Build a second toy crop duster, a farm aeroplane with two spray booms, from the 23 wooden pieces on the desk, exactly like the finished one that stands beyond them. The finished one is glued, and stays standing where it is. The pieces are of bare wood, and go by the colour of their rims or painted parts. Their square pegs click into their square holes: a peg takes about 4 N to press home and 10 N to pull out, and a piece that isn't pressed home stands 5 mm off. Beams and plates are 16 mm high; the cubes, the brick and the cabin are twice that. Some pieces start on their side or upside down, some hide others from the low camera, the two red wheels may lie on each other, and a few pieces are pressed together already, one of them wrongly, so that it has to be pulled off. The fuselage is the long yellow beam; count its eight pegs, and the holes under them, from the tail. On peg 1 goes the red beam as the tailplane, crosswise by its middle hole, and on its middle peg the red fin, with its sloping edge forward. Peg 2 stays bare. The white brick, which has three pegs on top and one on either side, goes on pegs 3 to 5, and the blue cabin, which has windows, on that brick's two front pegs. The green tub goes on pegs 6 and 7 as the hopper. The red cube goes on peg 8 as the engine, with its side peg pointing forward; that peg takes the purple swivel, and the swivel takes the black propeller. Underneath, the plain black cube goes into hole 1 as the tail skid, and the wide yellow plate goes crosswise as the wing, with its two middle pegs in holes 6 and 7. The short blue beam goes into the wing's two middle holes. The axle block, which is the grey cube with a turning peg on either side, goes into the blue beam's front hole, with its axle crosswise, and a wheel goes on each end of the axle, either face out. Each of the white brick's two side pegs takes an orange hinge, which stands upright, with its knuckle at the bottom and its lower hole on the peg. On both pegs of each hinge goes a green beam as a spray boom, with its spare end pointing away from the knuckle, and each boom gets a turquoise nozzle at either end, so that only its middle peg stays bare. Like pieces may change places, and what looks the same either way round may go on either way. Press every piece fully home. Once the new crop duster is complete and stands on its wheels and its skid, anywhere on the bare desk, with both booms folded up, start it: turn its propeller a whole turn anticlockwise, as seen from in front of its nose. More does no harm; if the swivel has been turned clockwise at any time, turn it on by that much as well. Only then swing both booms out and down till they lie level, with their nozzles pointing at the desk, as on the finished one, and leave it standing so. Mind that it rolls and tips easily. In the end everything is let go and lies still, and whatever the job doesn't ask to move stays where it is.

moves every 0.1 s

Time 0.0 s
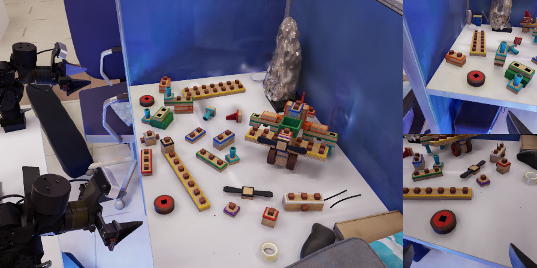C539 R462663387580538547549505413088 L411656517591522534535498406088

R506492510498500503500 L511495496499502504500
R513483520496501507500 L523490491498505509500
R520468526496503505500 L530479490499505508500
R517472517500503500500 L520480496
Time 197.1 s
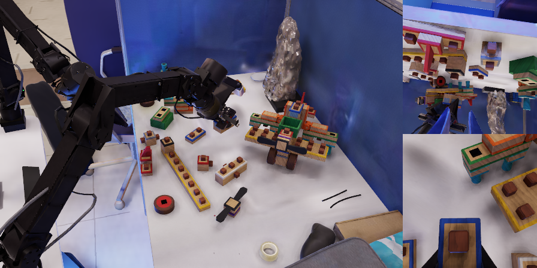C539 R518664464546579541567500426031 L449661460572569508477513596020

R497481462
R497491466
R498494467
R499494467
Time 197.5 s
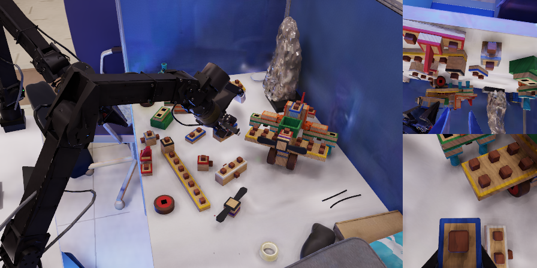C539 R517661449544580540567500425031 L449661460572569508477513596020

R499496469
R500496481
R500499486
R498502488
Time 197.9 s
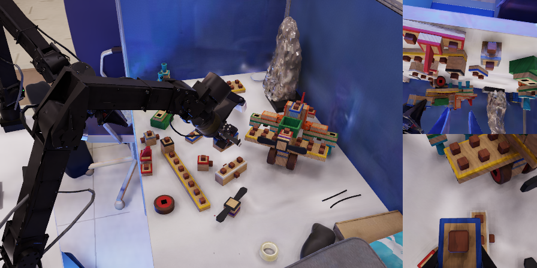C539 R516662441545580540567500426031 L449661460572569508477513596020

R499503487
R501501489
R500500493
R499499494
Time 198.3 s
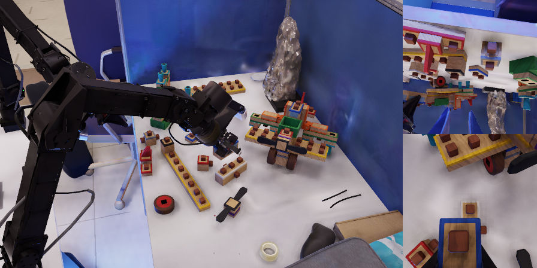C539 R516664436545580540567500426031 L449661460572569508477513596020

R499499495501500499490
R500499495
R500500494
R500499495
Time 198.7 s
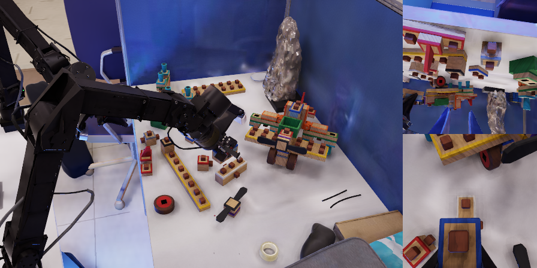C539 R516665433545580540566500425031 L449661460572569508477513596020

R500498498
R500497501
R500497501
R499497501
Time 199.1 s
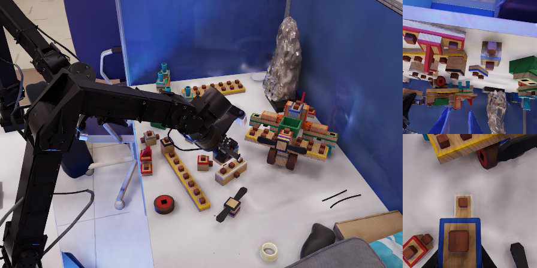C539 R516665433545580540566500425031 L449661460572569508477513596020

R499497502
R500497501
hold
hold
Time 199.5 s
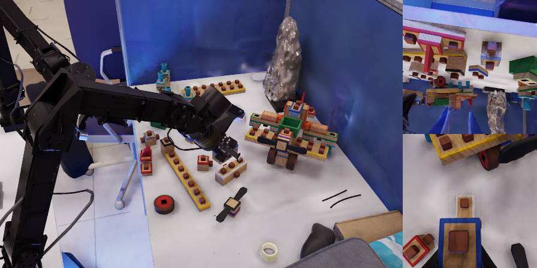C539 R516665433545579541567500425031 L449661460572569508477513596020

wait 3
R502508502
R504515503
R504518504
R503519503
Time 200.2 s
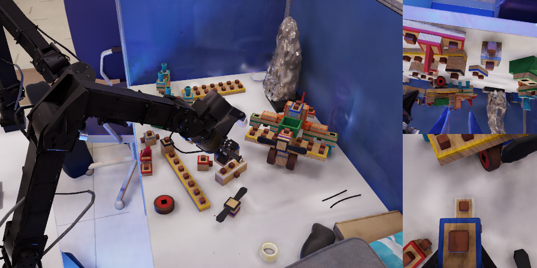C539 R517668434546579541567500426031 L449661460572569508477513596020

R503516503
R502514502
R501513501
R501512501
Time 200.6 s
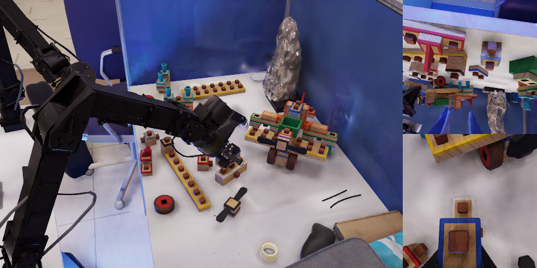C539 R518671435546579541567500426031 L449661460572569508477513596020

R501510501
R501511500
R500511500
R499510500
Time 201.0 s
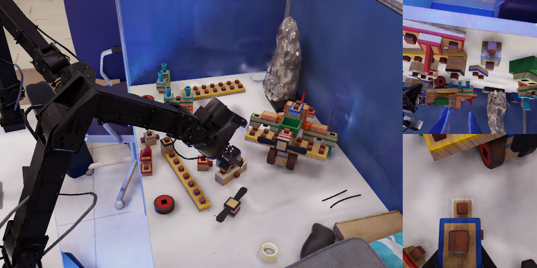C539 R519673435546579541567500426031 L449661460572569508477513596020

R499508500
R500506500
R499506500
R499505500
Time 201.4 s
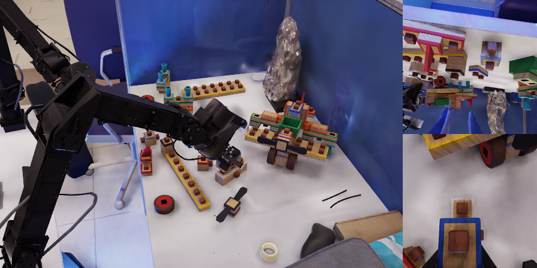C539 R519673435546579541567500426031 L449661460572569508477513596020

R499505499
R499504499
R500503500
hold
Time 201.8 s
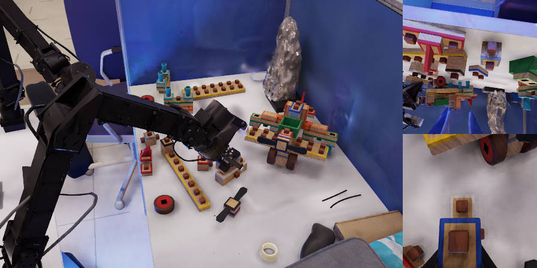C539 R518675435545579541567500426031 L449661460572569508477513596020

hold
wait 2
R500500501
R499501501
R499502501
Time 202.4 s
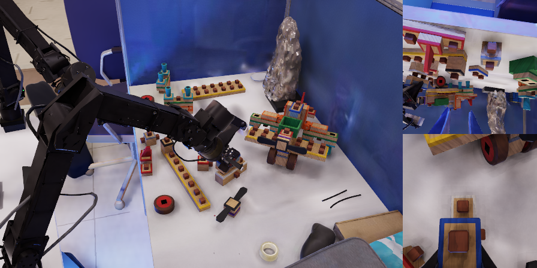C539 R518675435546579541567500426031 L449661460572569508477513596020

R500502500
R500503499
R500504499
R500504499
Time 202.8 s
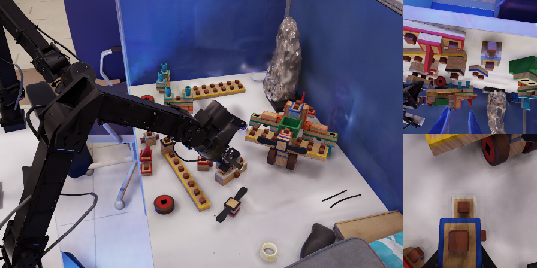C539 R518675435546579541567500426031 L449661460572569508477513596020

R499505499
R499505499
R499506499
R499506498
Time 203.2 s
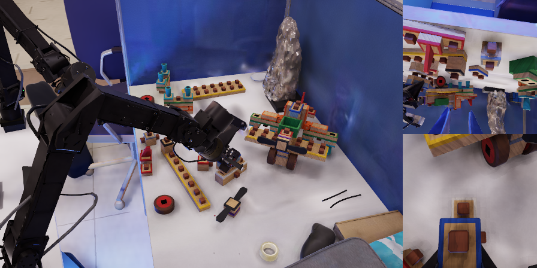C539 R519675436546578542567500426031 L449661460572569508477513596020

R498506498
R497506498
R498506498
R497506498
R497506498
R498506498
R497506498
R498505498
R498505498
R497505498
R497505498
R498505498
R498504498
R498504498
R498504498
R498504498
R498504498
R498504498
R498504498
R498504498
R498502498
R497499497
R497498497
R497496497
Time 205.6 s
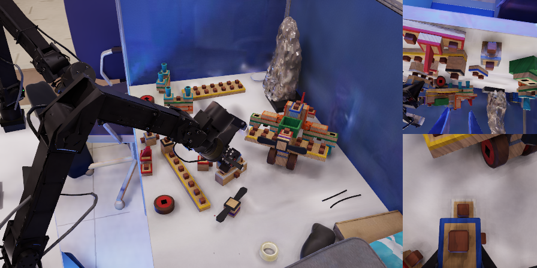C539 R519675436547578542567500426031 L449661460572569508477513596020

R497496497
R498496498
R499497499
R500496500
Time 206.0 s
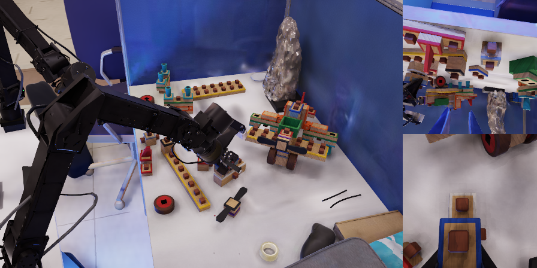C539 R517677434544581539566500425031 L449661460572569508477513596020

R504492503
R504493503
R504493503
R503494503
R503495503
R504496503
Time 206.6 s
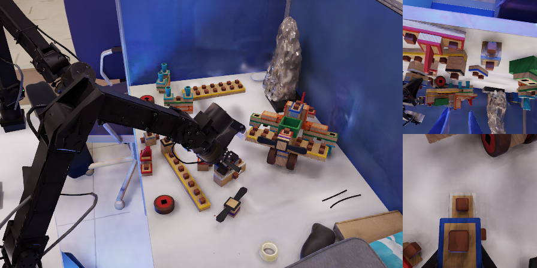C539 R517677434545580539566500425031 L449661460572569508477513596020

R504497503
R504498503
R503498503
R503497503
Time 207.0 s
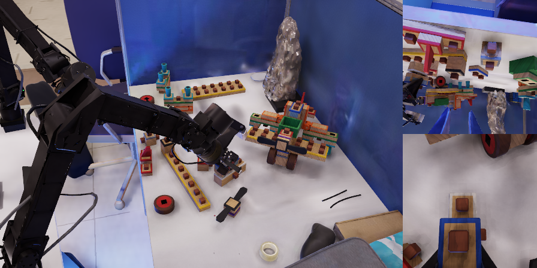C539 R518677434545580540567500425031 L449661460572569508477513596020

R503498503
R503498502
R503498503
R502498502
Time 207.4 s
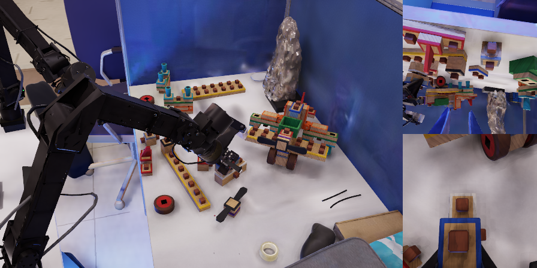C539 R518677435546579540567500425031 L449661460572569508477513596020

R501498501
R501498501
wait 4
R499505499499499501490
R497510498498500502490
R494514496497500503490
R492518494496500505490
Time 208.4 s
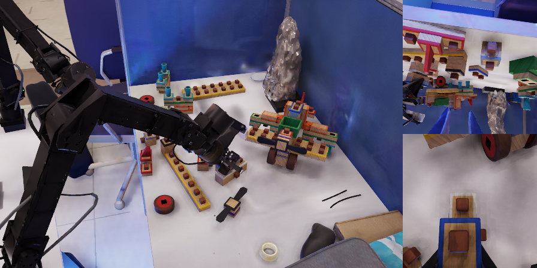C539 R518678435546579541567500426031 L449661460572569508477513596020

R491520493495500506490
R489521492495500506490
R488521490495500507490
R487522490494500507490
R487521491494500507490
R488519491495500506490
R492512494497500504490
R496504497498500502490
R498501498499500501490
R500497500500500499490
R500497500
R499498499
hold
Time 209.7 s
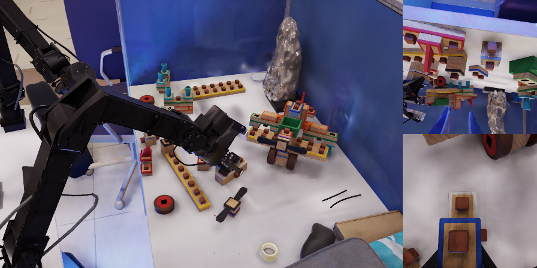C539 R518678435545579541567500426031 L449661460572569508477513596020

hold
hold
hold
hold
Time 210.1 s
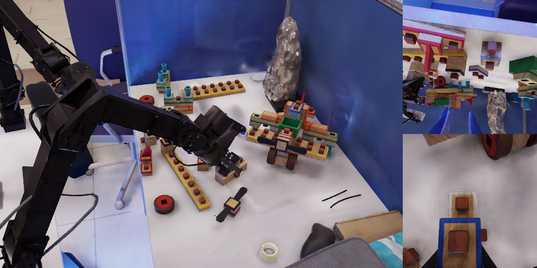C539 R518678435546579541567500426031 L449661460572569508477513596020

R500499499499500500515
R500499500499500500515
R499499500500500500514
R502497501
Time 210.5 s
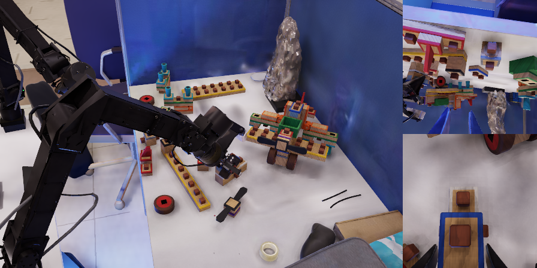C539 R517679435544580540567500426045 L449661460572569508477513596020

R503496501
R504495502
R503496502
R498489498
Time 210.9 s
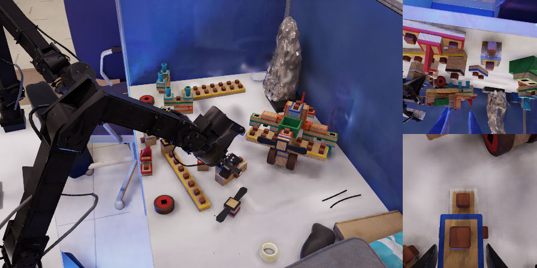C539 R518679435545579541567500426046 L449661460572569508477513596020

R494483494
R486472487
R480467482
R485478487
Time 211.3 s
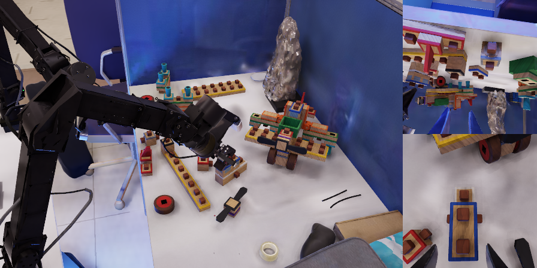C539 R514667431547578542567499425046 L449661460572569508477513596020

R493494494
R496507498498499503500
R497507498498499503500
R498506499
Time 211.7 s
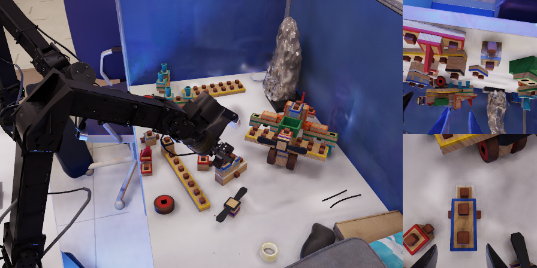C539 R513666430546579541567499426046 L449661460572569508477513596020

R498504499
R499503500
hold
hold
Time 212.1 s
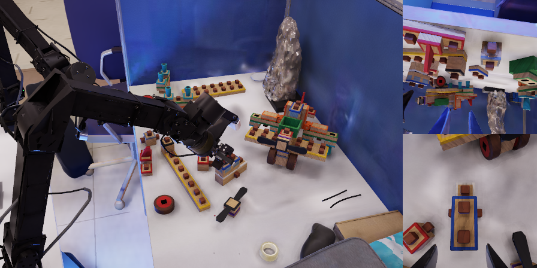C539 R512667430545579541567500426046 L449661460572569508477513596020

hold
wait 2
R489494508498502503500 L498498508497497499500
R478488516496505507500 L495495516495495499500
R474487519495506509500 L495494517494494499500
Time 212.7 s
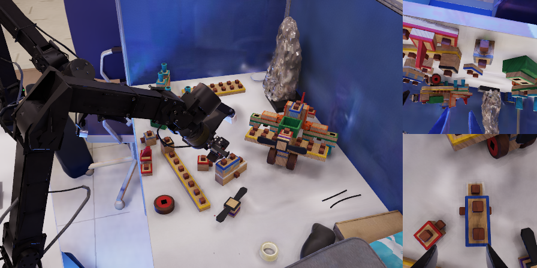C539 R509664433543582538566500425046 L448660463572568509474515595020

R471492518494507510500 L494494517493494498500
R470499516492508511500 L492496518492494499500
R471502514492508510500 L494495517493494499500
R470502516492508510505 L497496508495496499500
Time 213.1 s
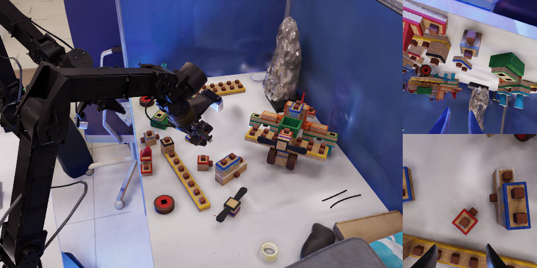C539 R498661443534590529561503421046 L446657470573567509467524591020

R470502516492508510505 L498501502
R472503514492508510500 L499502500
R470504515492508510500
R471505514492508510500
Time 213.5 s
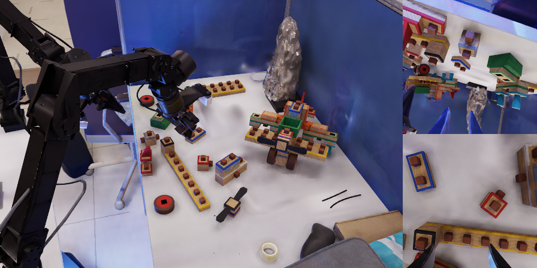C539 R488661451525595519554503416050 L446657471573567509466525591020

R472505513492507509500
R482504506494506506500
R486505503495505504500
R488506504496504504500
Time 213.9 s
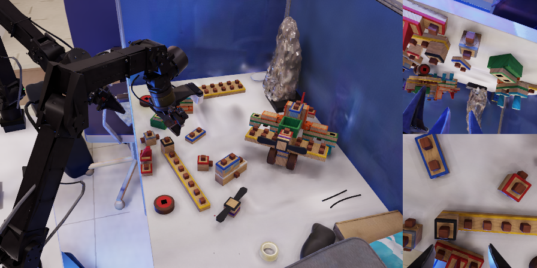C539 R481663455518597513550502413050 L446657471573568509466525591020

R488507505496504504500
R488507505496503503500
R490505503497503503500
R492504502497503502500
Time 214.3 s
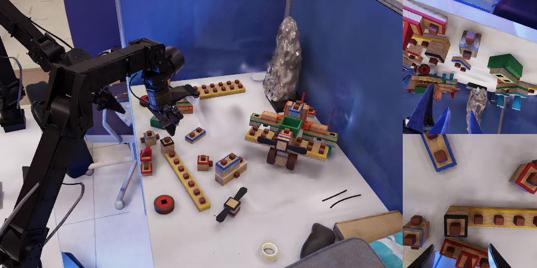C539 R477665458514599509547501412050 L446657471573568509466525590020

R492503501498502502500
R492503502498502502500
R492503503498502502500
R494504501497502502500
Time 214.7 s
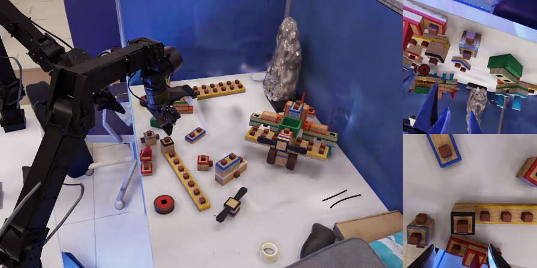C539 R475666459512599508545501411050 L446657471573568509466525590020

R496502499498501501500
R498501498
R498500498
R498500498
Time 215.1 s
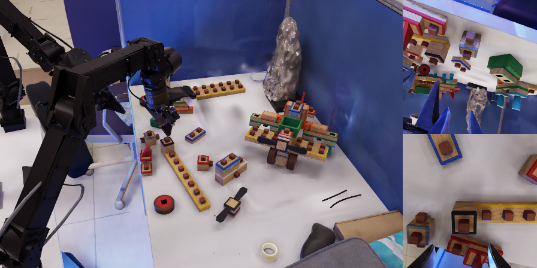C539 R475667459512599507545501411050 L446657471573568509466525590020

R499500498
hold
hold
hold
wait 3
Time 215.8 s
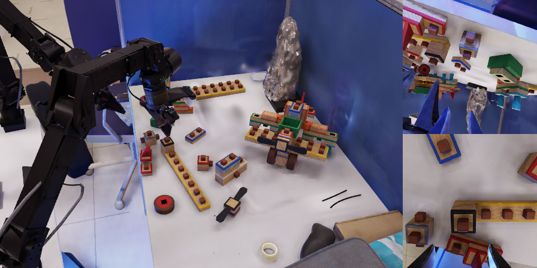C539 R474667459512599506545500410050 L446657471573568509466525590020

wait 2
R501511500
R502519501
R503520503
R504517505
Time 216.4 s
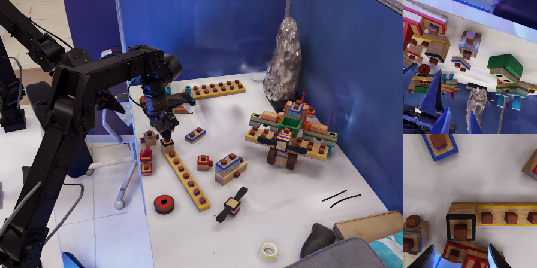C539 R474672459511599505545500410050 L446657471573568509466525590020

R504515504
R504515503
R503515502
R503513502
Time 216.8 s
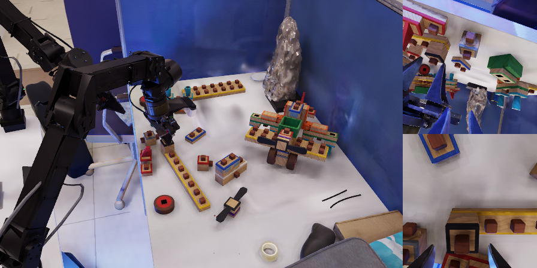C539 R474675459512599506545500410050 L446657471573568509466525590020

R503512502
R503512501
R503513501
R503510501
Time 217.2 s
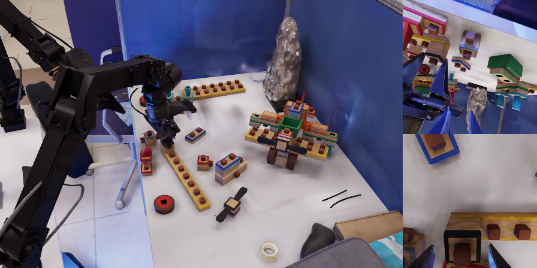C539 R475678460512599506545500410050 L446657471573568509466525590020

R502508501500500501496
R502505501
R501505501
R501504501
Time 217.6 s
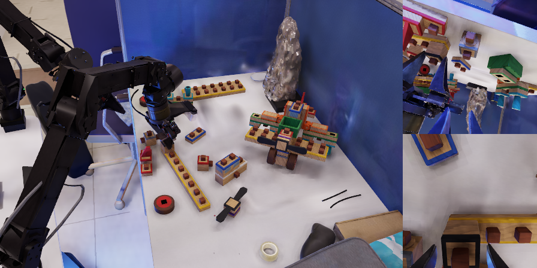C539 R475679459512599506544500410047 L446657471573568509466525590020

R501504501
R501503501
R501501501500500500460
R500500501500500500460
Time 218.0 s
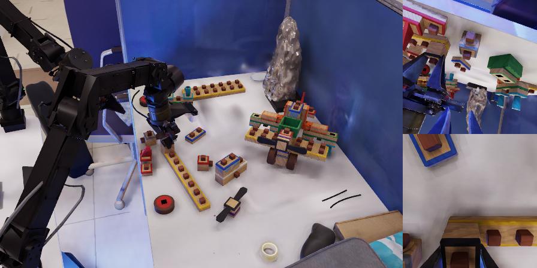C539 R475680460511599506544500410032 L446657471573568509466525590020

R500500500500500500467
R500500500500500500470
R500501500500500500470
R500500500500500500470
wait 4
R500485500
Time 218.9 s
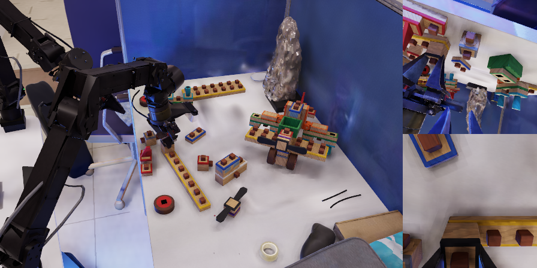C539 R475679460511599506544501410031 L446657471573568509466525590020

R500470500
R499473498
R498472496
R498467496
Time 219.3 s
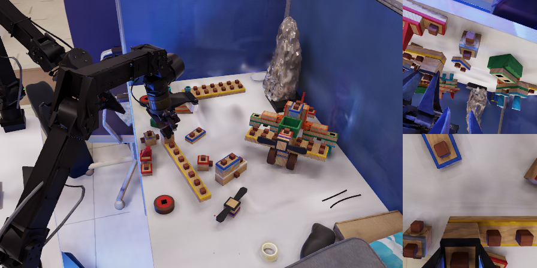C539 R476671460511599506544501410031 L446657471573568509466525590020

R499462497
R495466491499499500490 L502498500495500501500
R491467486499499501490 L505496500491500502500
R491462485501499500490 L507494499487501503500
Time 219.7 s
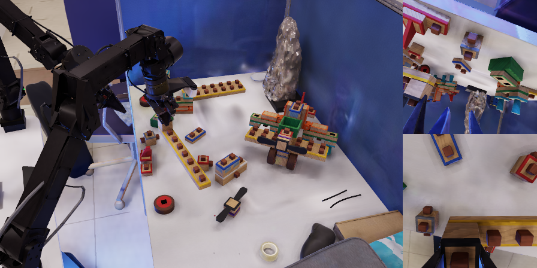C539 R475659459511599507544501410031 L446657471572569506465529589020

R494467489 L505494498490501502500
R492470485503499499490 L504495497490501502505
R489472479503498500490 L506494497489500502505
R487466477506498499490 L508493498487500502500
